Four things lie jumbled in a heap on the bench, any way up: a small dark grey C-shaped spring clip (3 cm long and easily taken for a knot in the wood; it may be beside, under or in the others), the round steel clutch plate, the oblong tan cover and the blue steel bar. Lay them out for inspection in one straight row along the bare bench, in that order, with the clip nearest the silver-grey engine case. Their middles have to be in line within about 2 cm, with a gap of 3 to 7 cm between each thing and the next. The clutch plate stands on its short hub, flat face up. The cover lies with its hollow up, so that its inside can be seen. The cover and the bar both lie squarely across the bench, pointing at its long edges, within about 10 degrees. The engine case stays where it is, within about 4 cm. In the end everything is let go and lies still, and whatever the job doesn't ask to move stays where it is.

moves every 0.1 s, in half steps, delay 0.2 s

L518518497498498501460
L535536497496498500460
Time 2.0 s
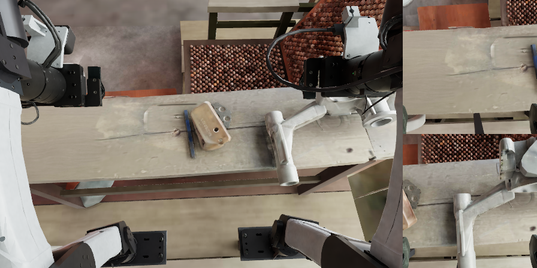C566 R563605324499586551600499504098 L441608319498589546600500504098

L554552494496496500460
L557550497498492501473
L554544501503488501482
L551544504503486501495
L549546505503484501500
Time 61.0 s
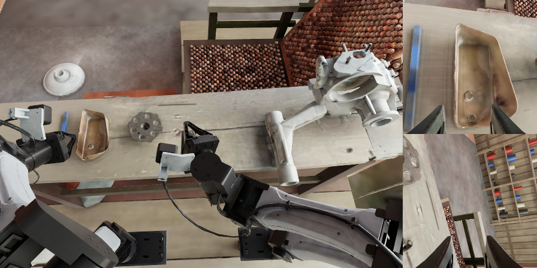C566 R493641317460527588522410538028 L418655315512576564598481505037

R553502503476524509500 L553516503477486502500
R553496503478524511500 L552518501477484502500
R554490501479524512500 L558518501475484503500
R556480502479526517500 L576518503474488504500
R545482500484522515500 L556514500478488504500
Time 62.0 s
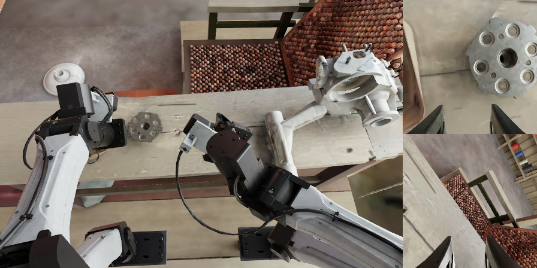C566 R511635319480543588550427547028 L449660320509591541599487506037

R545486495481520516500 L554504511479484508500
R554482496479522519500 L570506516478488509500
R541480495482518515500 L555504509483490507500
R539482491482518515500 L550504506481486507500
R541484490481518516500 L554504507479486508500
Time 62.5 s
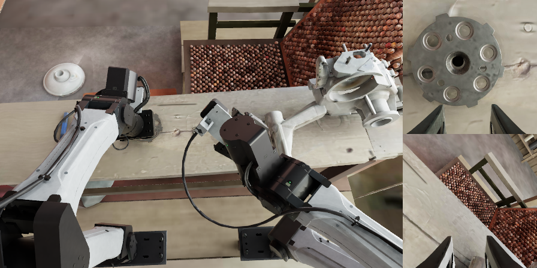C566 R519631321487549586562437546028 L464662324508595529599490508037

R550482491479522519500 L570506514478488509500
R542484492482518515500 L556506506481492507500
R541484489482518515500 L552506501479490508500
R543484490481518518500 L556506500478490509500
R552478491478522519500 L569508507476492511500
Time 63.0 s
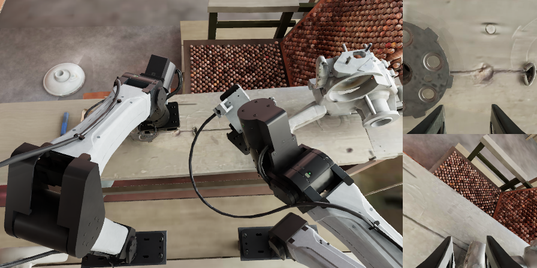C566 R527627321492555583573447543028 L478664328506598518599492511037

R561472491475526525500 L579510504474494510500
R565472490470528527500 L573510500472492511500
R568474488467530530500 L554508494476492511500
R565478485463530532500 L538506487480492510500
R563478480463528532500 L515502477484494508500
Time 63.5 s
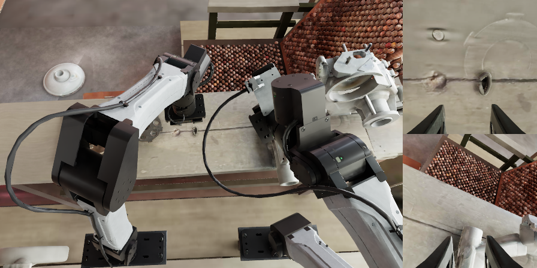C566 R539620323499563578587462532028 L494666333503600507599496512037

R558480478464528533500 L502500478488494507500
R535492474471518526500 L495498481490496506500
R526496473473514523500 L496500484491496505500
R521498472474512523500 L498498488494498507500
R526488479476516522500 L498500488496498506500
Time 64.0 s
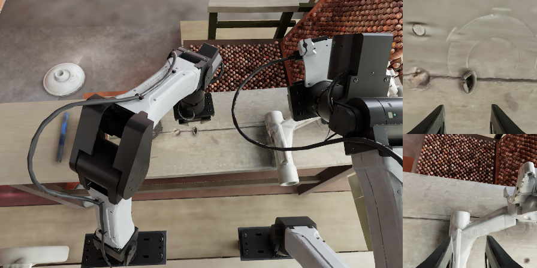C566 R554613325503574567597481517028 L497667332501600501599499515037

R518492480481512518500 L498500490495498504500
R510496477482508515500 L499500492
R508498477484508513500 L499500496
R511496479485510512500
R510496481487508511500
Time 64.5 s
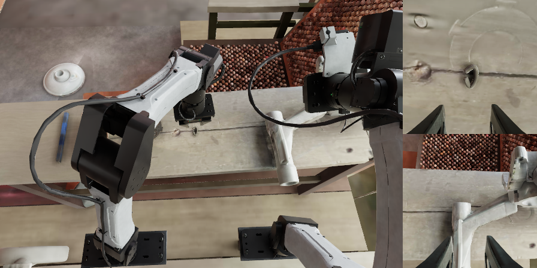C566 R559611325500580560599492510028 L497667331500600498599500516037

R509496479487508511500
R508496482487508511500
R509494484487508511500
R504498483489506511500
R499500481490504508500
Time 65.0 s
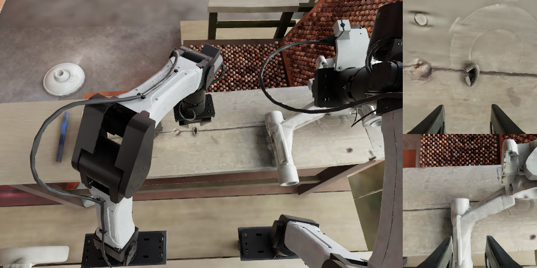C566 R562609325500583556600496506028 L497667330500600498599501516037

R495502481491502505500
R495500482493502505500
R494500485495502504500
R496502484495502504500
R495500487
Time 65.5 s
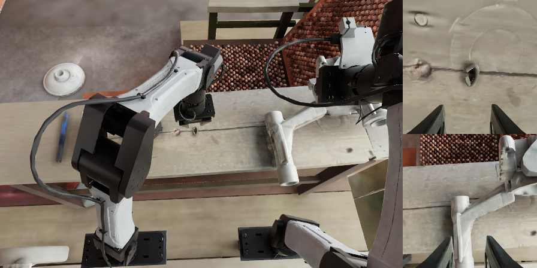C566 R563609324499584554600498504028 L497666331500600498599501516037

R496498491
R498498494
hold
hold
hold
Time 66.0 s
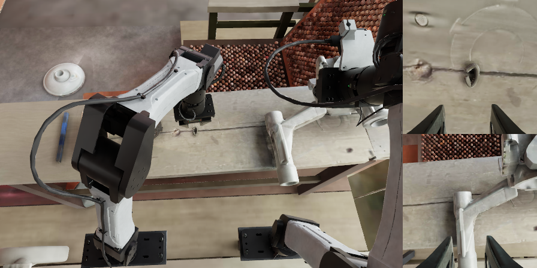C566 R563609323498585552600500503028 L497666331499600498599501516037

hold
L501510502502510499500
L503520503502518499500
L503532503502524499500
L501540497500526500500
L499548492498522501500
L499548492498518501500
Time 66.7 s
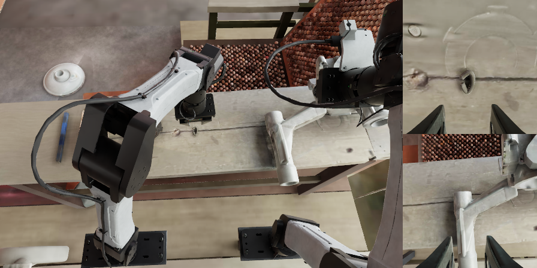C566 R562609322498585552600500503028 L498668332501600501600499510037

L500536494498512501500
L500534496498508501500
L500530494
L496532491
L496530489
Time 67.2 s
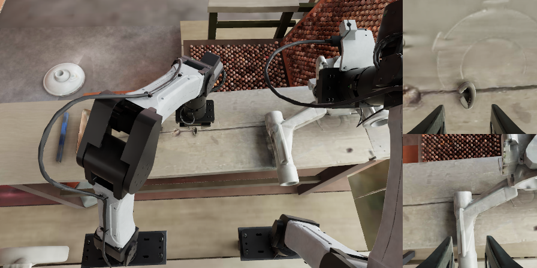C566 R562609322498585552600500503028 L498674332501600500600499502037

L496528489
L496528491
L496530489
L496526489
L495520487
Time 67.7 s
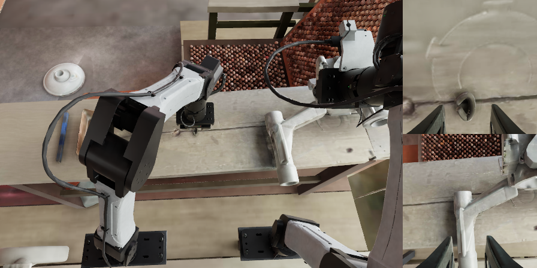C566 R562609322498585552600500503028 L499677332501600501600499502037

L496514489
L495514487
L495514487
L494514485
L496510489
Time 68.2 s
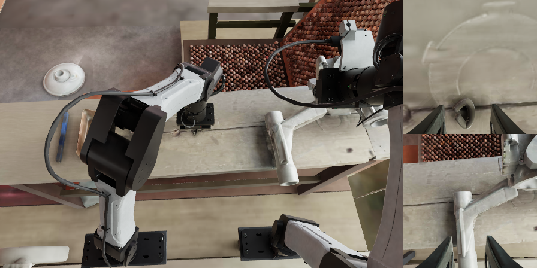C566 R563609322498585552600500503028 L499679333501600501600499502037

L497506493
hold
hold
hold
L499500498500500500495
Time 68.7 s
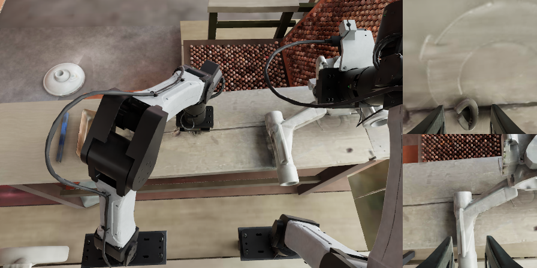C566 R563609322498585552600500503028 L498680331500600500600500501037

L499500498500500500495
L499500498499500498490
L499500498497500499490
L501500497497500499490
L501500497499500498490
L501500497499500498490
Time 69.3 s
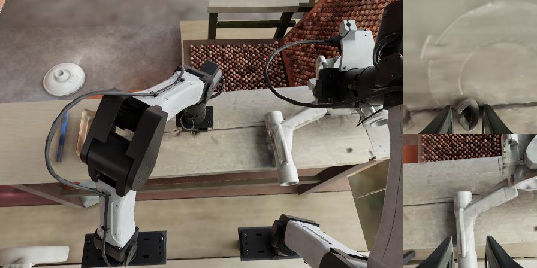C566 R563609322498585552600500503028 L498680331500600500600500500024

L499500498500500500491
L499500498500500500492
L499500498500498500495
L499500498500500500495
L499478498500500500505
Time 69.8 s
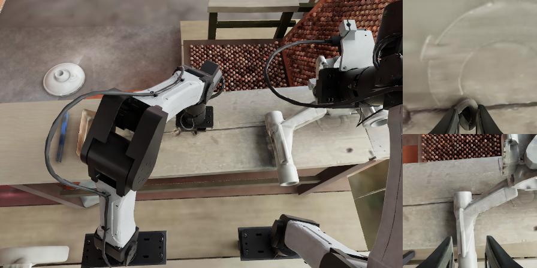C566 R563609322498585552600500503028 L498680331500600500600500500016

L499454498
L499432498
L501410502
L506408510505500496500
L506416510507498495500
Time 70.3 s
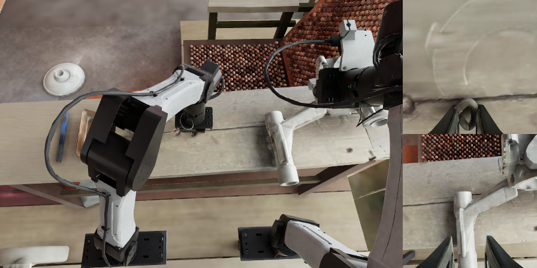C566 R563609322498585552600500503028 L497678330498600497600502500016

L502438506
L501456504
L502462506
L504462511507500497500
L505462513509500496500
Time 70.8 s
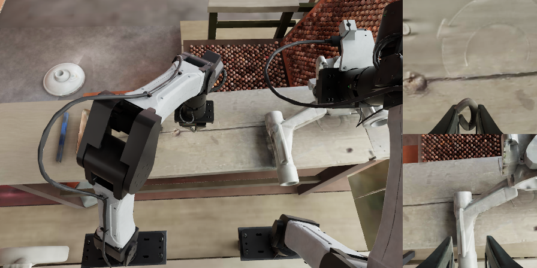C566 R563609322498585552600500503028 L497671330498600496600502500016

L505462513509500496500
L507466512509500495500
L504476509505500496500
L501492504
hold
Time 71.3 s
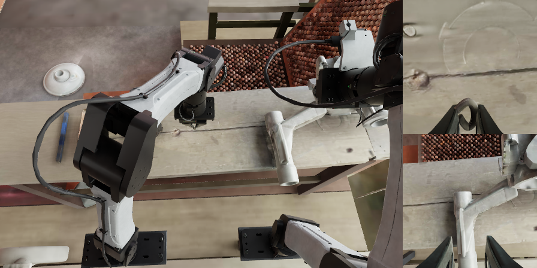C566 R563609322498585552600500503028 L498667331500600499600500500016

L499506498
L499506498
L500506500
L500504500
L500504500
L500504500
L500504500
L500504500
L500504500
L481512501499494503500
L462518502496490501500
L451534500494488502500
L447544501496488501500
L458542501498492501500
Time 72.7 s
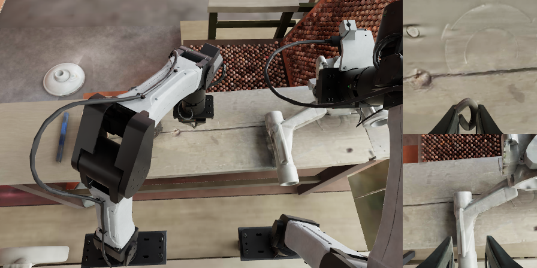C566 R563609322498585552600500503028 L496667331500600498600500502016

L474530506
L486526508
L491528505
L492532501
L492532501499498503500
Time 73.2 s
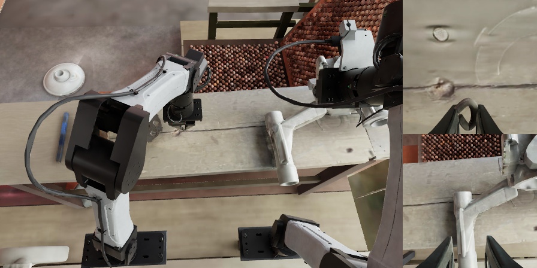C566 R563609322498585552600500503028 L490673331500600497600500506016

L493530503
L492532501
L490534497
L490532497
L490528497
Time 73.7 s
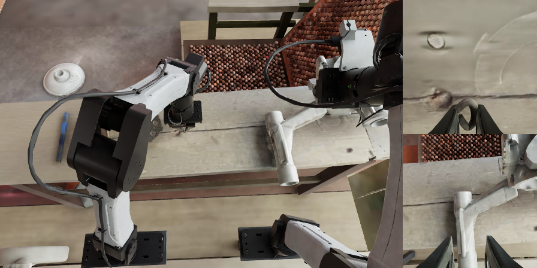C566 R563609322498585552600500503028 L490676332500600497600500506016

L491522499
L490518497
L490518495
L490516495
L490516495
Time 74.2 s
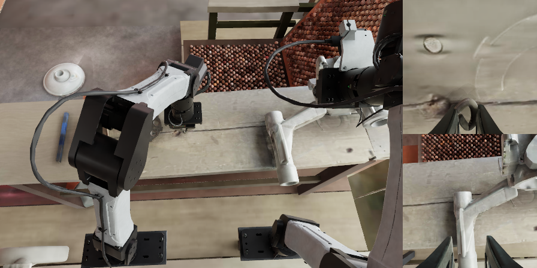C566 R563609322498585552600500503028 L490678332500600498600500506016

L492514495
L495510498
L497504499
hold
hold
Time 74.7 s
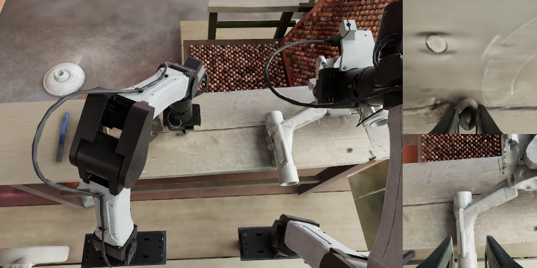C566 R563609322498585552600500503028 L489680331500600496600501507016

hold
L498500501500498500522
L498500501500498500522
L500500500500498500514
hold
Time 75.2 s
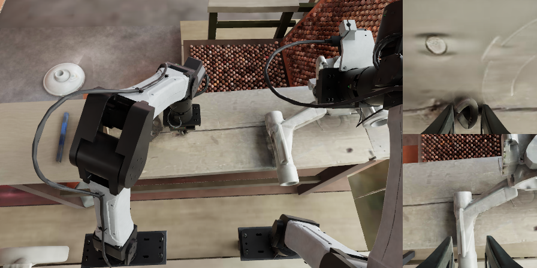C566 R563609322498585552600500503028 L489680331500600496600501507030

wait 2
L500488500
L500476500
L500454500
L501432504
L503404507
L503386507
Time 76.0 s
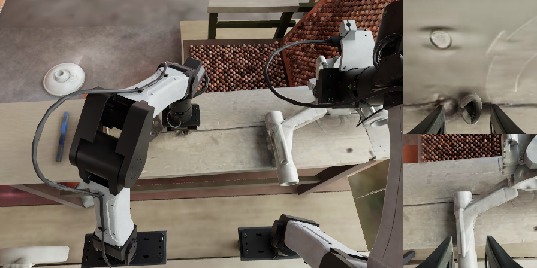C566 R563609322498585552600500503028 L489679331499600494600502507037

L500386500
L499394496
L496418489
L496434489
L496452489
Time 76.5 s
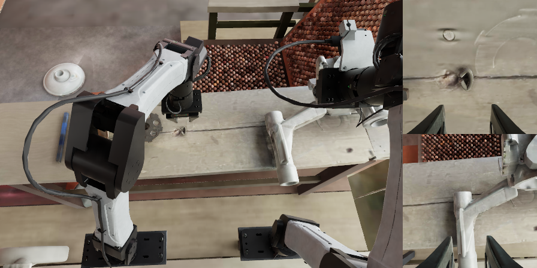C566 R563609322498585552600500503028 L490664333499600496600501507037

L498460494
L499464498506500498500
L501464502507500497500
L501464504507500497500
L501468504507500497500
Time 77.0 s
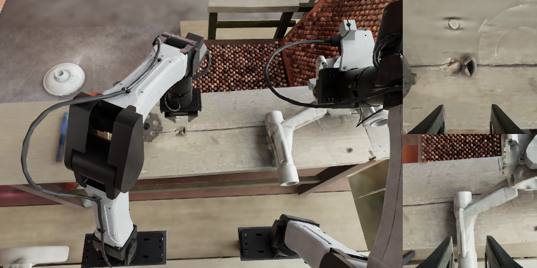C566 R563609322498585552600500503028 L489661331498600493600502507037

L501480504
L500494500
hold
L500504500
L500504500
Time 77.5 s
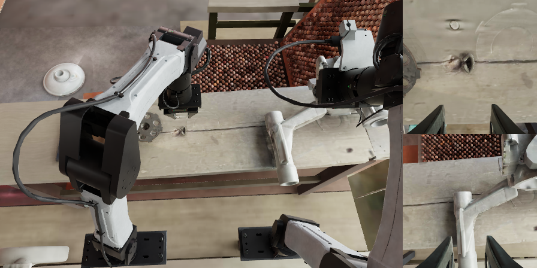C566 R563609322498585552600500503028 L489656332500600497600501507037

hold
hold
hold
hold
hold
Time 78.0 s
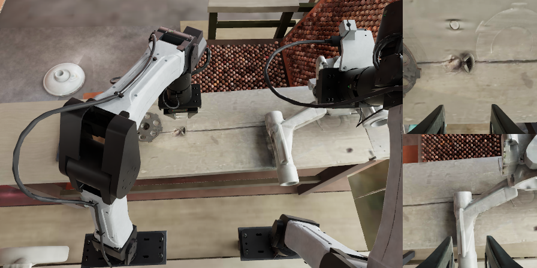C566 R563609322498585552600500503028 L489656332500600497600501507037

hold
hold
hold
hold
hold
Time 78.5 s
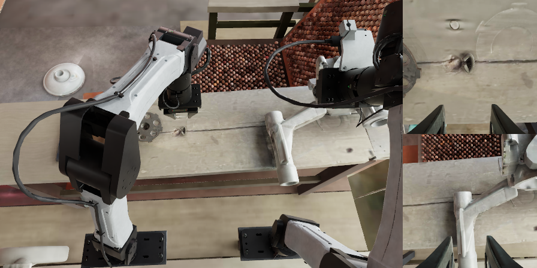C566 R563609322498585552600500503028 L489656332500600497600501507037

hold
hold
hold
